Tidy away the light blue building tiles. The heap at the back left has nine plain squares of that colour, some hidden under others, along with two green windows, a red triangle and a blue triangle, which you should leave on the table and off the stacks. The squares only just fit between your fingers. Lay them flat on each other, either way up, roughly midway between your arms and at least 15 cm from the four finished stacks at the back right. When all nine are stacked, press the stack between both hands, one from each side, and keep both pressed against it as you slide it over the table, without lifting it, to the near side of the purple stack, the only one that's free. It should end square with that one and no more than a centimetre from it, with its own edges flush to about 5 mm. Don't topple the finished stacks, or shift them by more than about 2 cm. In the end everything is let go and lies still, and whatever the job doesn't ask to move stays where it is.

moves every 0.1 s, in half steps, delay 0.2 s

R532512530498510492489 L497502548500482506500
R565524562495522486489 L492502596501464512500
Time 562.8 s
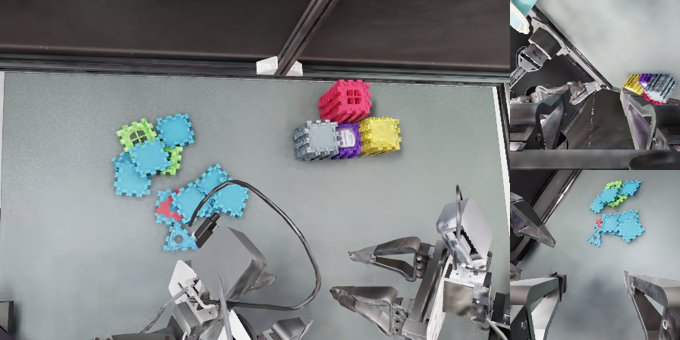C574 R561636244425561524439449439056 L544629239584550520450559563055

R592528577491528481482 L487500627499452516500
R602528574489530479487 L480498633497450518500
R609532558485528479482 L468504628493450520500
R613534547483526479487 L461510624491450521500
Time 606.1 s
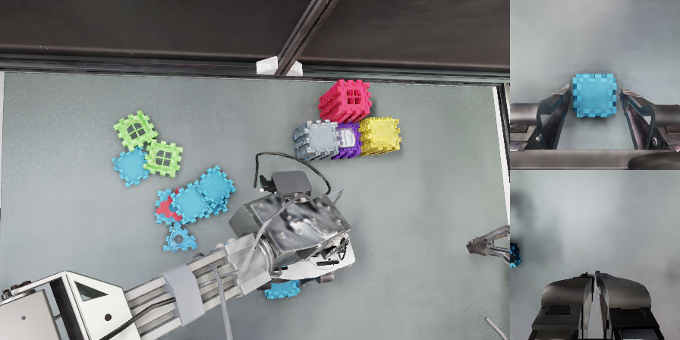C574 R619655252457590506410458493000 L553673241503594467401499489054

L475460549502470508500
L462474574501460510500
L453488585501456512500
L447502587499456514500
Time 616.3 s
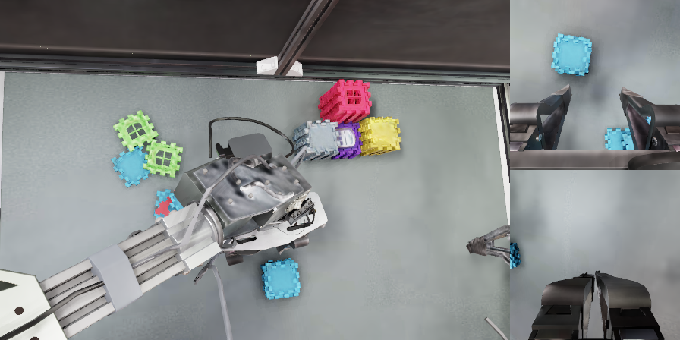C574 R619655252457590506410458493000 L538665256509596473405501470054

L417518575506470504500
L428520564504474504500
L443526547502480504500
L454528531502486502500
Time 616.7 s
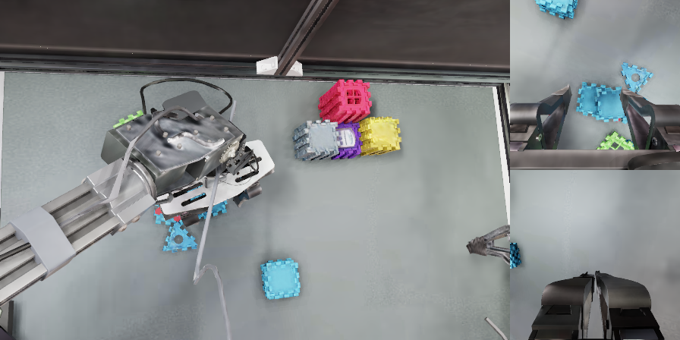C574 R619655252457590506410458493000 L526666268513597477411501455054

L469530516502492502500
L480530507
L488528501
L488528499
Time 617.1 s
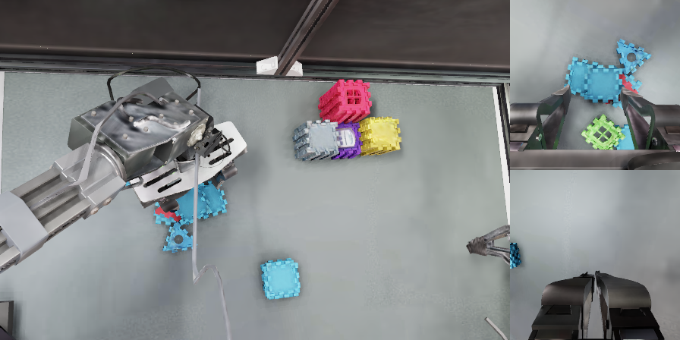C574 R619655252457590506410458493000 L520669272514597480414502448054

L490522499
L490520499
L490518499
L490518499
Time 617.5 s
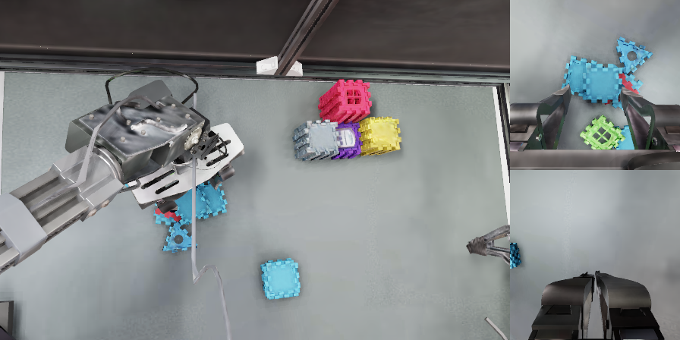C574 R619655252457590506410458493000 L519670272515597481414503448054

L490518499
L492518500
L492514502
L496510500
L498504500
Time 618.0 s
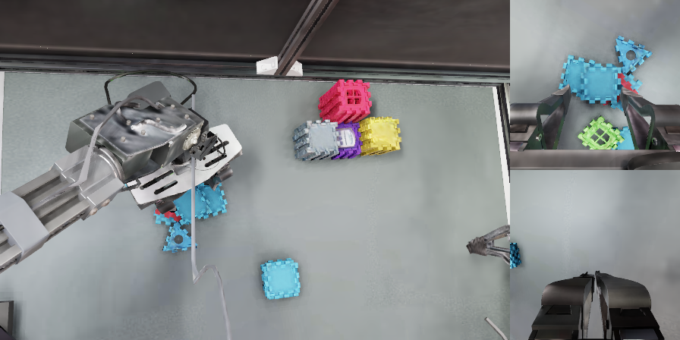C574 R619655252457590506410458493000 L519672272514597480414502448054

hold
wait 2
L496508500498500502500
L496512498496500504500
L498508498
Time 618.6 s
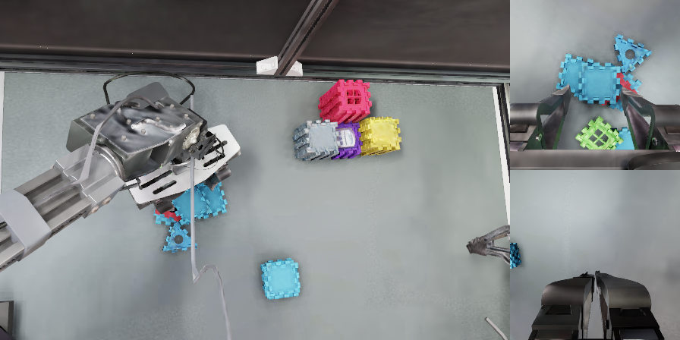C574 R619655252457590506410458493000 L518673272513597480414501448054

L500506498
L500506500
L500508500500500502500
L498508500
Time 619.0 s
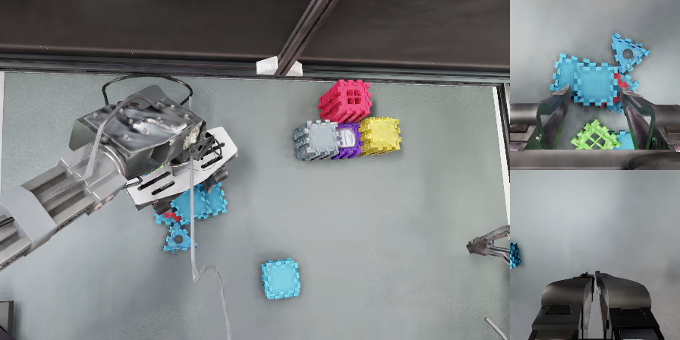C574 R619655252457590506410458493000 L517674272511597478414498448054

L500508498498500502500
L500508496
L500504498
hold
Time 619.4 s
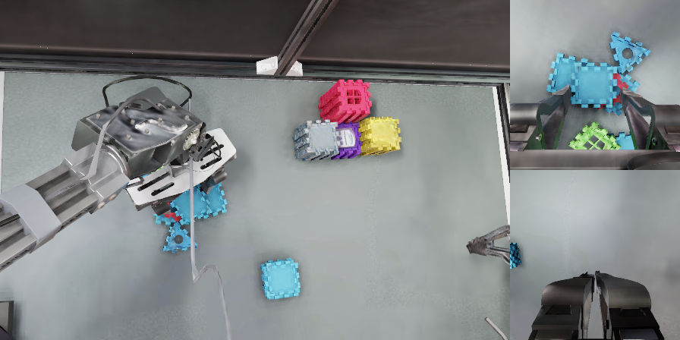C574 R619655252457590506410458493000 L517676271510597477414497448054

hold
hold
L500500500500500502488
L500500500500500502488
L502498500500500500492
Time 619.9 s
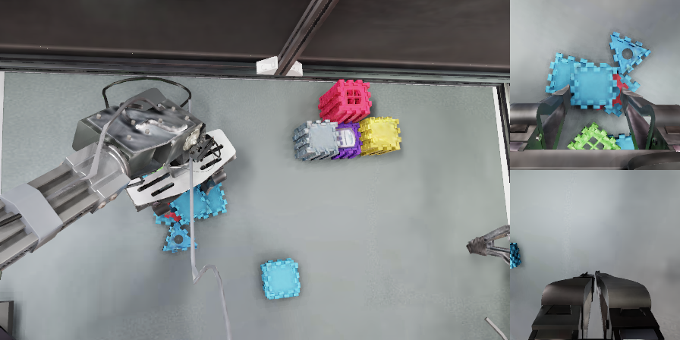C574 R619655252457590506410458493000 L517677271510597477415497448052

L504498502500500500494
L502498502500500500494
L502500502500500500494
L504482502500500500504
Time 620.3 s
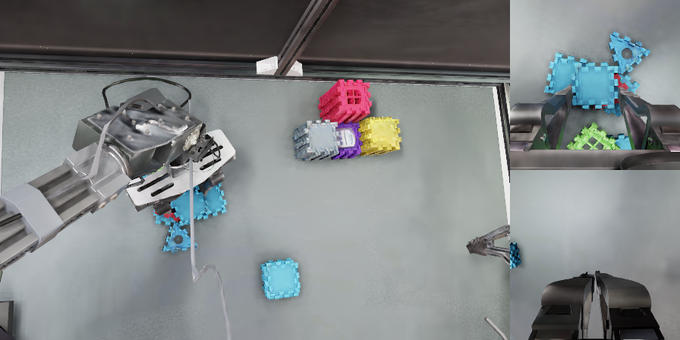C574 R619655252457590506410458493000 L517677271510597477414496448049

L502462502
L516442493502510498500
L531424488502516494500
L562436464502526494500
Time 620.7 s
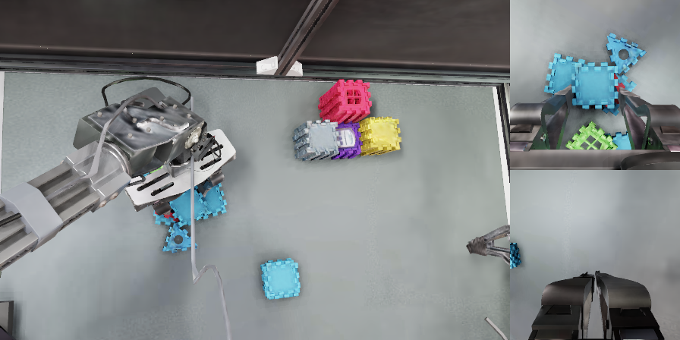C574 R619655252457590506410458493000 L516674271508597475414494449049

L589452443502530494500
L606472428504534494500
L611488422502536494500
L609496424502534494500
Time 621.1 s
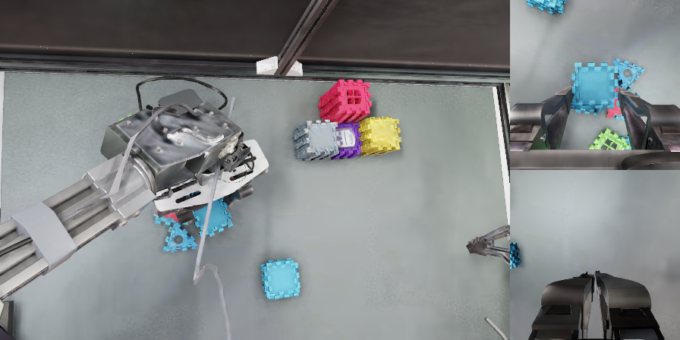C574 R619655252457590506410458493000 L527666265507597475408497461049

L604496428500532496500
L590496437500528496500
L575500446500524496500
L556504459500516496500
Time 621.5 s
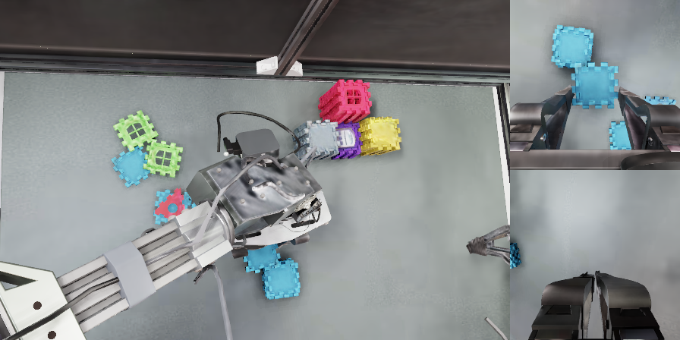C574 R619655252457590506410458493000 L545666253504597475402498480049

L542506466500510496500
L523508475500506496500
L513512483
L505508490
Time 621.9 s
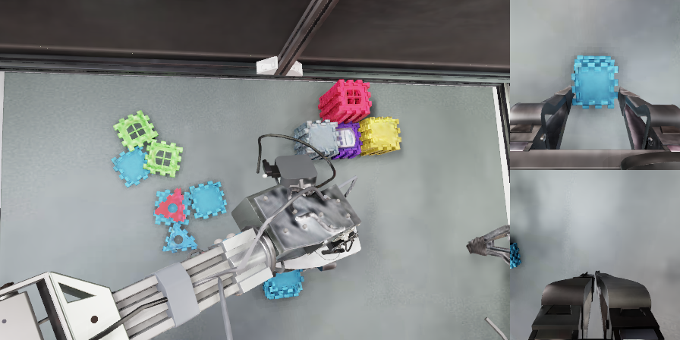C574 R619655252457590506410458493000 L553668246502597474401498488049

L498512492
L497508490
L497506490
L497504490
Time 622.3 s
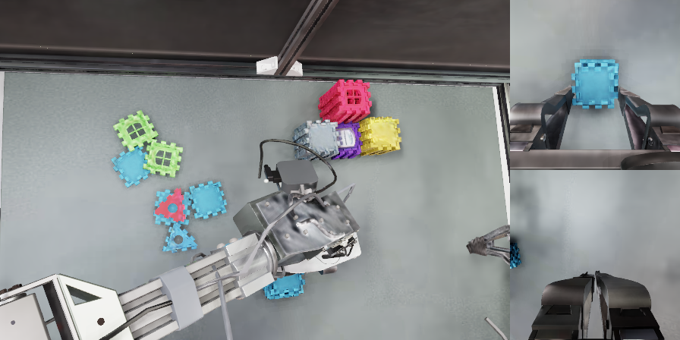C574 R619655252457590506410458493000 L554670245503597475401500488049

L499500490
L500498492
L500498492
L500498494
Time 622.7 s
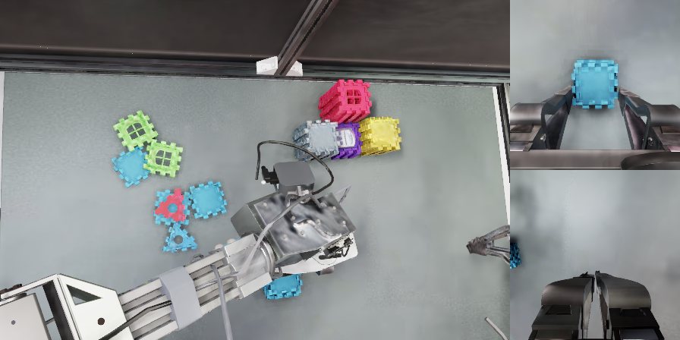C574 R619655252457590506410458493000 L553672245503597475401500488049

L500498494
L500496494
L500496494
L502494498
L502494500
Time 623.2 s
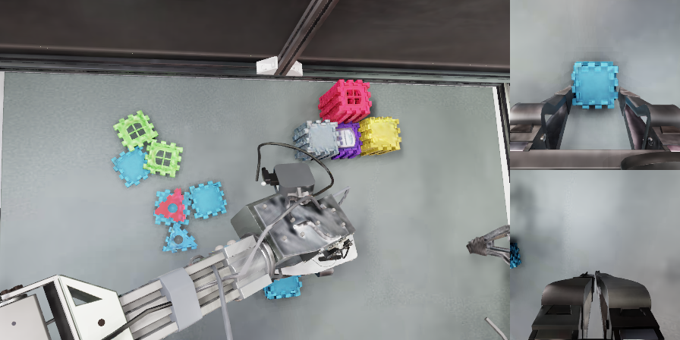C574 R619655252457590506410458493000 L553672244502597474401500489049

L500496500
L500496500
L500496500
L502494500
L500496502
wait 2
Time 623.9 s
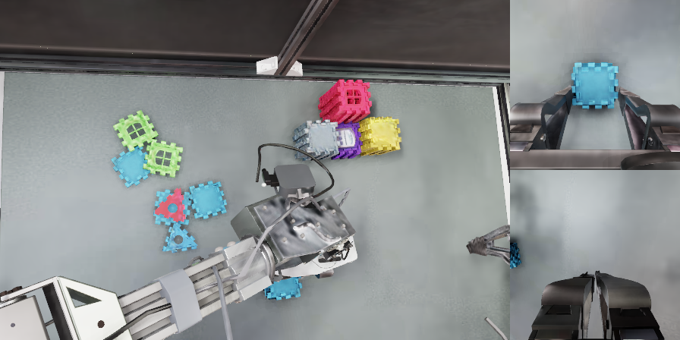C574 R619655252457590506410458493000 L553672244503597474401500489049

hold
hold
L500500502500500500514
L500500500500500500507
L500500500500500500505
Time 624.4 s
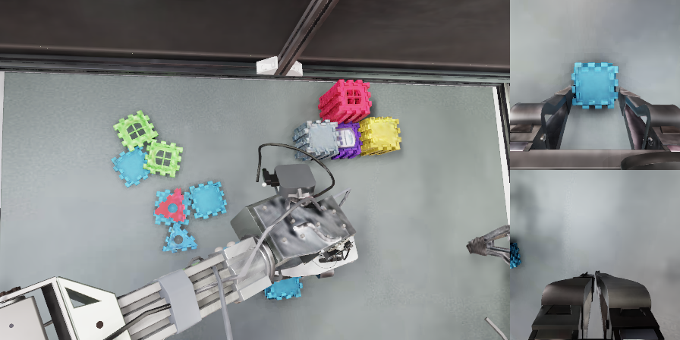C574 R619655252457590506410458493000 L553671244503597474401500489050

hold
hold
hold
L500484500
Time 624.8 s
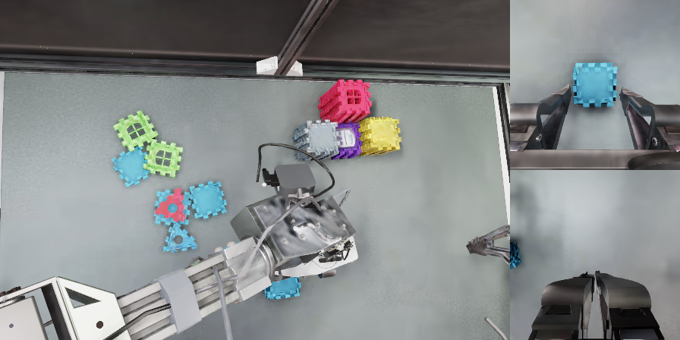C574 R619655252457590506410458493000 L553671244503597474401500489054

L500468500
L485460521500494502500
L469458544502490502500
L449474577502484502500
L428492598502478506500
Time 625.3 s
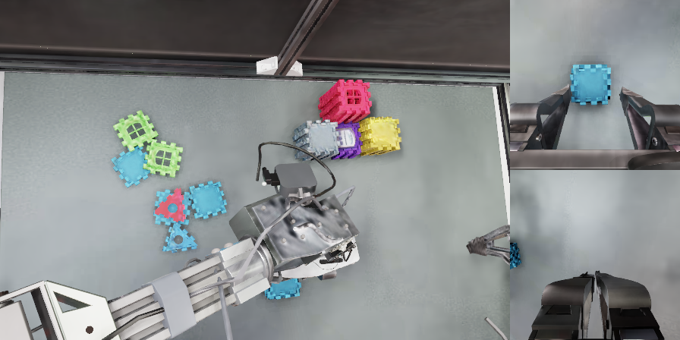C574 R619655252457590506410458493000 L552667244502597474401499490054

L416508607502476508500
L414514605502478508500
L423520590502482506500
L431524576500484506500
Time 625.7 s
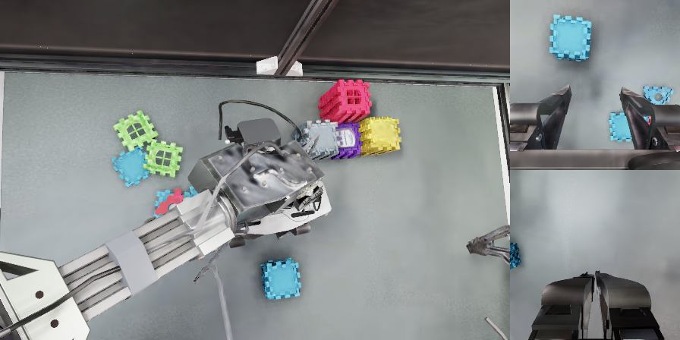C574 R619655252457590506410458493000 L540665259502597475402496478054

L449532551500488506500
L462536534500492504500
L477538513
L484538503
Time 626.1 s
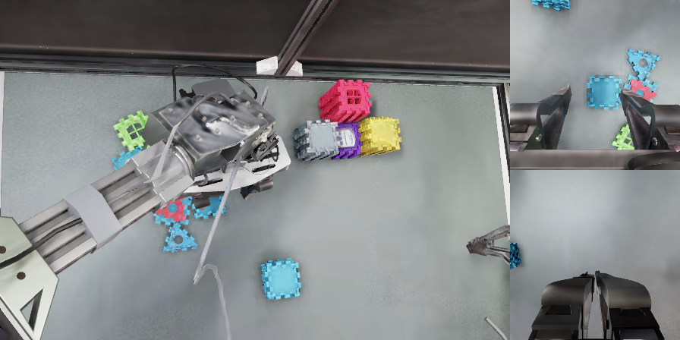C574 R619655252457590506410458493000 L529668271502597476405494470054

L488536499
L488532499
L490524501
L492520502
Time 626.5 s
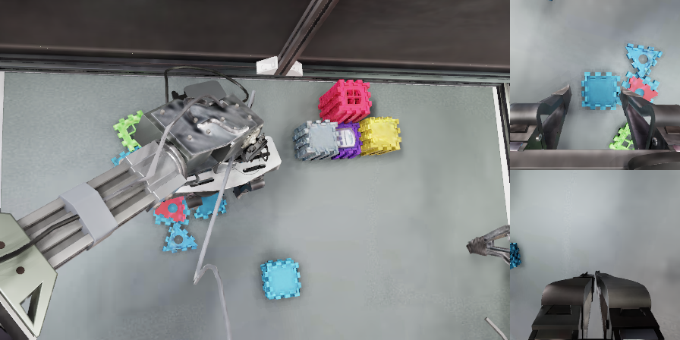C574 R619655252457590506410458493000 L528672271502597476405494469054

L494516504
L494516504
L494516504
L494516504
L496510504
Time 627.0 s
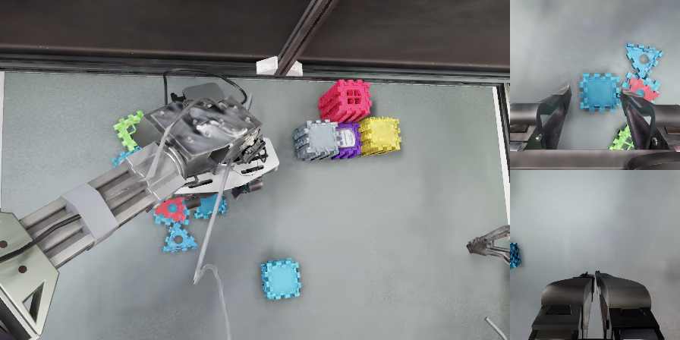C574 R619655252457590506410458493000 L527673271502597476405494469054

L496506502
hold
hold
hold
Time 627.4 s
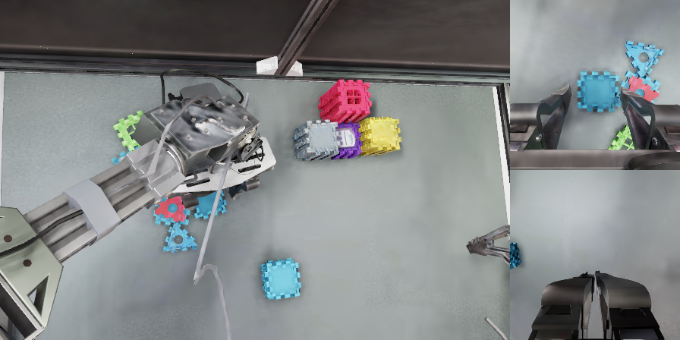C574 R619655252457590506410458493000 L527674271501597475405493469054

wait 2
L498506500
L498512498498500502500
L496512498
L498510496
L498508498500500502500
L496510496
